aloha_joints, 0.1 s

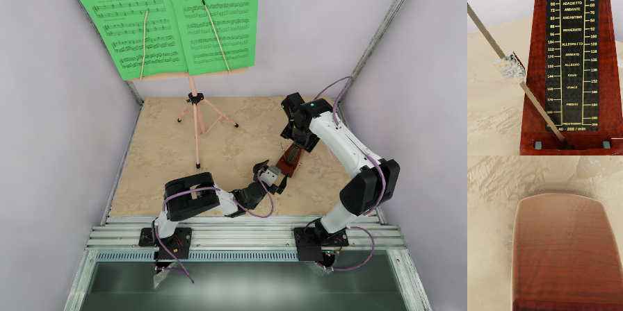R joints 22 96 92 -77 16 61, 325 -221 192, 25 -21 -94, -64 -77 0, 74. L joints -73 118 47 66 -33 -2, 240 -138 129, 77 -63 -6, -63 -78 -1, 87. Camera -111 26 845, 50 1 -87, 0 -100 -1
[-1.267, 2.051, 0.820, 1.157, -0.571, -0.035, 1.00, 0.382, 1.667, 1.598, -1.337, 0.287, 1.056, 0.86]

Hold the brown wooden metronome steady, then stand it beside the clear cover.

[-1.274, 2.060, 0.839, 1.188, -0.551, -0.010, 1.00, 0.365, 1.675, 1.582, -1.331, 0.281, 1.048, 0.86]
